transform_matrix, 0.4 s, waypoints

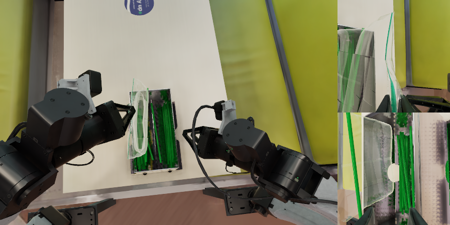R 194 -87 243, 48 58 -65, -1 -74 -67, 28. L 238 57 340, 48 -61 -63, -1 -72 69, 8. Camera 89 10 826, 27 -8 -96, -11 -99 5
right matrix: 0.878 -0.014 0.479 0.194 -0.331 -0.741 0.585 -0.087 0.346 -0.672 -0.655 0.243; gripper: 0.028
left matrix: 0.877 -0.012 0.480 0.238 0.324 -0.723 -0.610 0.057 0.354 0.691 -0.630 0.340; gripper: 0.008

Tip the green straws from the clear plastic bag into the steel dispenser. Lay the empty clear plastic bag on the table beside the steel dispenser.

right matrix: 0.879 -0.012 0.476 0.195 -0.329 -0.738 0.589 -0.087 0.344 -0.675 -0.653 0.243
left matrix: 0.883 -0.007 0.470 0.238 0.315 -0.733 -0.603 0.060 0.349 0.680 -0.645 0.339; gripper: 0.000
